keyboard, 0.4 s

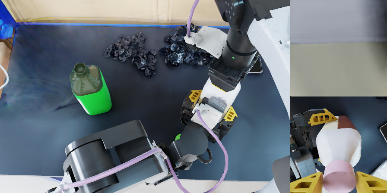R 154 598 281, 1 100 -2, 59 1 80, 34. L 147 734 270, 53 16 83, 84 1 -54, 76. Camera 815, -4 93 37, 100 4 0

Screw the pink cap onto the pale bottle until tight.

R> i1 e28 l2 x12 L> x7
